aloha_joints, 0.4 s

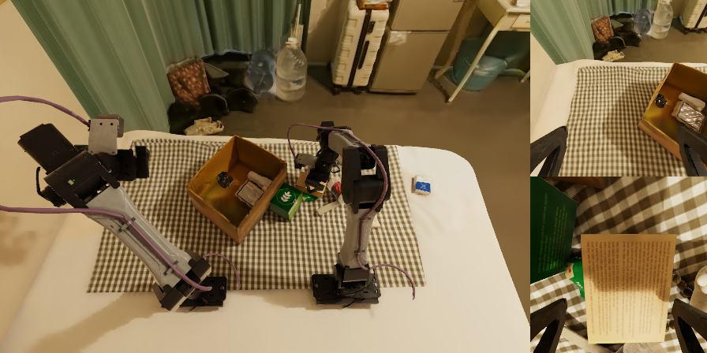R joints 3 115 81 -56 -12 -63, 365 -172 65, -2 21 -98, 92 -39 -10, 87. L joints 50 66 106 -87 36 37, 208 319 441, 81 3 -59, 0 -100 -6, 90. Camera -195 -4 935, 56 1 -83, -1 -100 -2
[0.866, 1.148, 1.859, -1.525, 0.636, 0.639, 1.00, 0.060, 2.012, 1.419, -0.985, -0.212, -1.101, 0.98]

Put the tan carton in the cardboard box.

[0.866, 1.148, 1.859, -1.525, 0.636, 0.639, 1.00, 0.062, 1.987, 1.382, -0.927, -0.183, -1.104, 0.99]
